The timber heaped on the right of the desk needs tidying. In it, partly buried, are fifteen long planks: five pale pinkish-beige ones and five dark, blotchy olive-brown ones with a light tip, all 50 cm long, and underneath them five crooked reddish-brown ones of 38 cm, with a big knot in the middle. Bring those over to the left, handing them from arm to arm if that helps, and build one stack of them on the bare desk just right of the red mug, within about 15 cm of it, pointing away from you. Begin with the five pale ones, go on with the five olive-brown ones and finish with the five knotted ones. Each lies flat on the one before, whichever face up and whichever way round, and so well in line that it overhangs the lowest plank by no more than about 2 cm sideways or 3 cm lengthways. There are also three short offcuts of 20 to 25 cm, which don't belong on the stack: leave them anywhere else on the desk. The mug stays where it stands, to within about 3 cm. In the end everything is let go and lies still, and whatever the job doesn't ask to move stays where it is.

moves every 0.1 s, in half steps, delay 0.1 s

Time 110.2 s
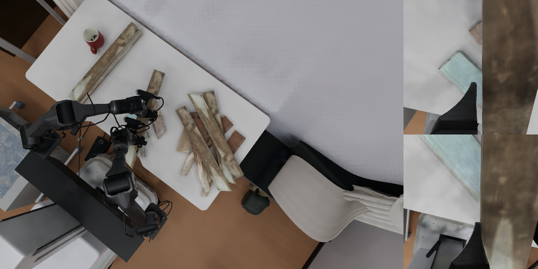C585 R420836272500600499595499467062 L431837303499600498594501466060

L500498500500500500460
L500500500500500500460
L500500500500500500460
hold
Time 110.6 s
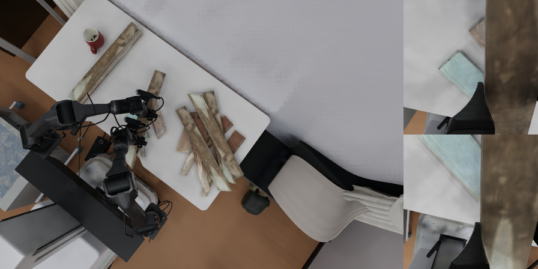C585 R420836272500600499595499467062 L431837303499600498594501466060

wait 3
R500500500500500500538
R500500500500500500538
R500500500500500500532
R500504497499500498513
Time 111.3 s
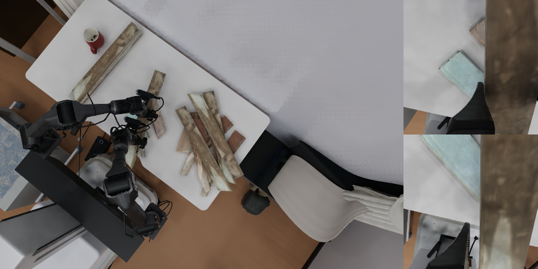C585 R420836272500600499595500467098 L431837303498600498594501466060

R500506497 L501496502
R500506497 L501496502
R502504499 L501496502
R502504499 L501496502
R505490496
R508478497 L500496503
R532464493499494498500 L487498522502502499490
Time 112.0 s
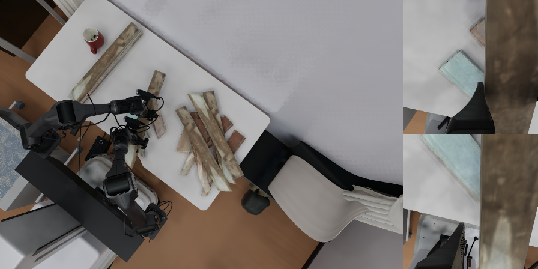C585 R420835272500600500595500468099 L431837303498600498594501466060

R557454490499488498500 L474498539502504499490
R600470483499480498500 L448500571502510499490
R631490471496474498500 L430498603503514500490
R652508466496470498500 L414498625503518500490
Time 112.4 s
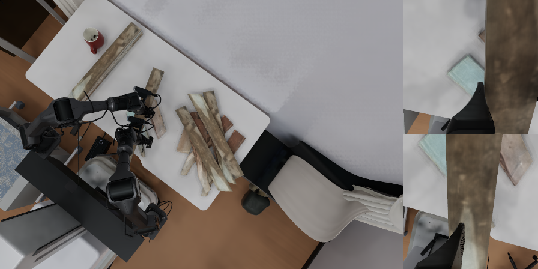C585 R432830271501600500597499476099 L424838311498600498593501463060

R656514468497466500500 L410498633503520500490
R654514472500466500500 L407498635503522500490
R652514473500464500500 L405498634503522500490
R652514473501466502500 L404498632503522500490
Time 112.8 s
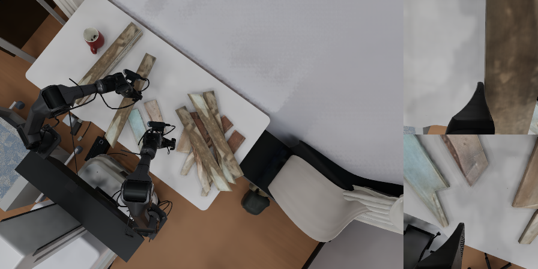C585 R458832267501600498600499494099 L410838332498600498589501455060

R654518472500464500500 L403498631503522500490
R652520473500466500500 L403498631503524500490
R653518477500466500500 L406498631503524500490
R653516477500466500500 L407500630503522500490
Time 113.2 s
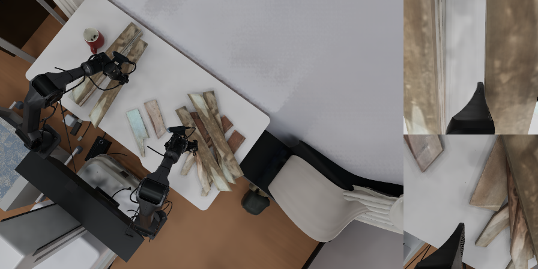C585 R484835262501600498599500513099 L395837355500600500584500445060

R654516475500464500500 L405504624500522503490
R650516470498464501500 L415506599498518504490
R650516470497466502500 L429506578496516505490
R638516471497468502500 L454506545495512504490
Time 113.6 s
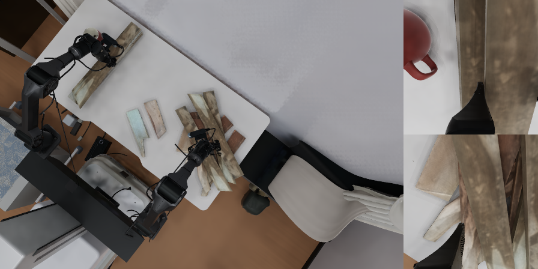C585 R510837260502600500595498532099 L381837374500600501579501438060

R628514471498470504500 L476506521497508502490
R595512476498476504500 L488506504497506502490
R566508481498482504500 L493506498
R529506488498490504500 L495504496
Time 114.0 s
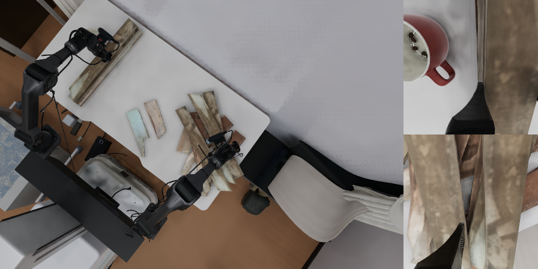C585 R529839256502600499590498544099 L379838377500600501577501436060

R508504494498496504500 L495504496
R498502497 L495504496
R496502495 L495504496
R496502495 L495504496
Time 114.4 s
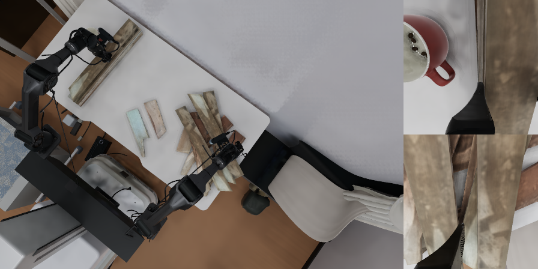C585 R530840256502600499589499546099 L379838377499600500576501435060

R496502495 L498504497
R496500495
R499500496
hold
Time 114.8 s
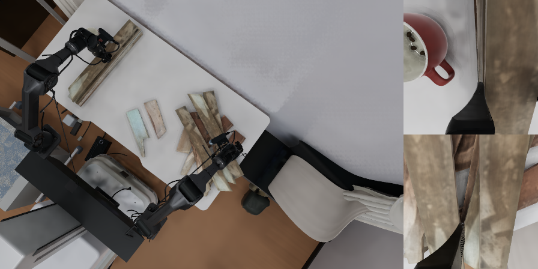C585 R530840256501600498589500546099 L379838376499600500576501435060

hold
hold
hold
hold
R502518503501500502486 L498514501500498500490
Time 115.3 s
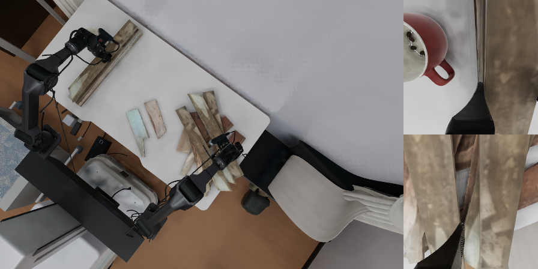C585 R530840255500600499589500546099 L379838376499600500576501435060

R502534503503498500486 L497528502
R504532502502498499492 L500526503
R505532504 L500522503
R506532505 L502518506
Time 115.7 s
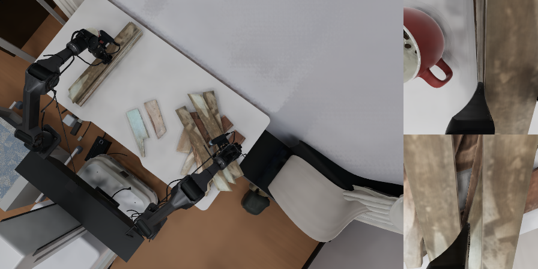C585 R530844255499600498588502547086 L378842375498600497576500435060

R505532504 L502514509503498498490
R506528505503498498500 L500514507
R508522507 L501512504
R508520507 L500512503
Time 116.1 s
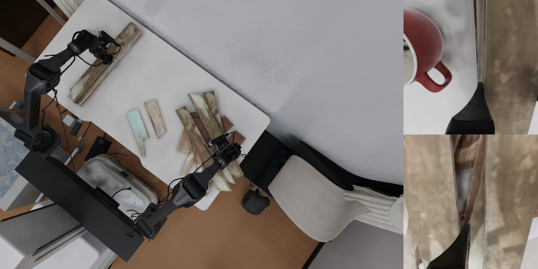C585 R529849255498600498588502547086 L379843376498600498576500435060

R509518506 L500510503
R509518506 L497510502
R509514506 L498508501
R508508507 L498508501
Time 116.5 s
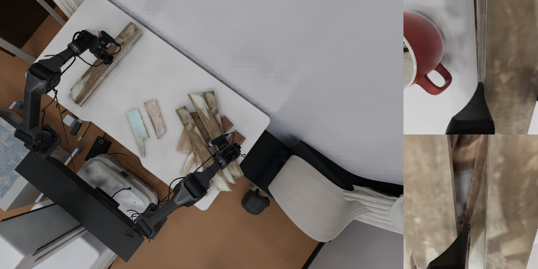C585 R530852255498600498588502548086 L379844376499600499576500435060

R508504507 L497508500
R508500507 L497506500
R506500505 L497506500
R506500505 L497506500
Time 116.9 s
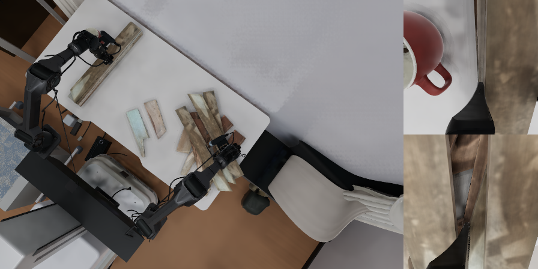C585 R530852255499600499588502548086 L379844376499600499576500435060

R505500504 L497506500
L497504500
L498504501
L497504500
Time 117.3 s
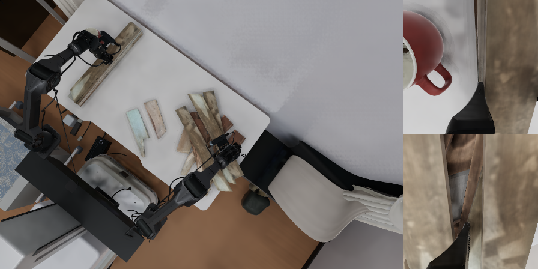C585 R531852256500600500588500548086 L379844376499600499576500435060

L498504501
L498504501
R499502498500500500460 L498504501500498500530
R499502498500500500460 L498504501500498500530
R499500498500500500460 L497504500500498500526
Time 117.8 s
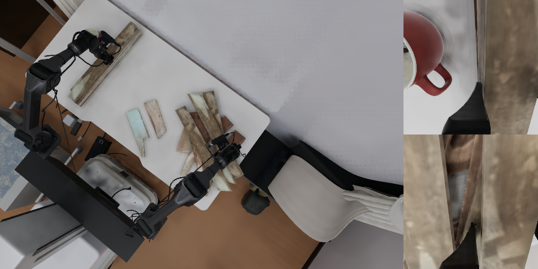C585 R531852256500600500588500548060 L378845377499600499577500436084

R497500500500500500460 L502498499500500500506
R497502500500500500460 L506492498
R499502498500500500460 L506492498
L504492499
